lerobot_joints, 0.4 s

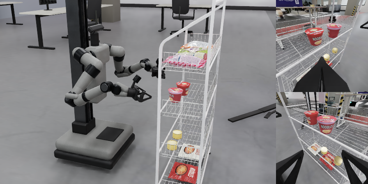R joints 23 39 40 -143 40 40 -48, 498 -239 -202, 72 65 -26, 67 -74 0, 89. L joints 13 41 11 -149 39 40 -22, 514 106 -191, 71 -67 -21, -68 -73 0, 0. Torso joints 256. Base. Camera 1021 -1833 427, -32 88 -34, 94 34 0
{"right_j1.pos": 22.7, "right_j2.pos": 39.1, "right_j3.pos": 40.1, "right_j4.pos": -142.7, "right_j5.pos": 40.1, "right_j6.pos": 40.4, "right_j7.pos": -47.7, "right_grip.pos": 99, "left_j1.pos": 13.3, "left_j2.pos": 40.6, "left_j3.pos": 11.3, "left_j4.pos": -149.5, "left_j5.pos": 39.0, "left_j6.pos": 40.5, "left_j7.pos": -21.6, "left_grip.pos": 0, "t1.pos": 256.5, "forward.pos": 0.0, "left.pos": 0.0, "turn_left.pos": 0.0}

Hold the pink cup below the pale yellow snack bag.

{"right_j1.pos": 15.0, "right_j2.pos": 42.2, "right_j3.pos": 29.2, "right_j4.pos": -132.6, "right_j5.pos": 37.8, "right_j6.pos": 34.2, "right_j7.pos": -50.8, "right_grip.pos": 99, "left_j1.pos": 7.8, "left_j2.pos": 38.5, "left_j3.pos": 0.1, "left_j4.pos": -145.8, "left_j5.pos": 34.5, "left_j6.pos": 39.3, "left_j7.pos": -18.3, "left_grip.pos": 0, "t1.pos": 256.5, "forward.pos": 0.0, "left.pos": 0.0, "turn_left.pos": 0.0}
